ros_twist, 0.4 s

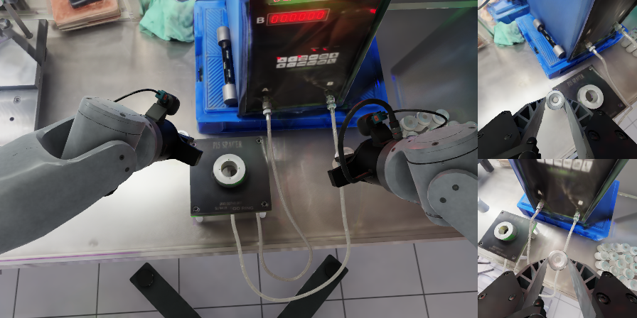R 426 -184 203, 44 18 -88, 37 -93 -1, 29. L 477 101 174, 41 -24 -88, -49 -87 1, 29. Camera 173 7 879, 35 -1 -94, -4 -100 0

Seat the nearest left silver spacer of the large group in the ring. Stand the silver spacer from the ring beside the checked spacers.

right_twist: {linear: {x: 0.007, y: 0.104, z: -0.002}, angular: {x: -0.01, y: 0.00, z: 0.09}}
right_gripper: {position: 0.016}
left_twist: {linear: {x: 0.047, y: 0.105, z: -0.005}, angular: {x: 0.00, y: -0.01, z: 0.07}}
left_gripper: {position: 0.016}
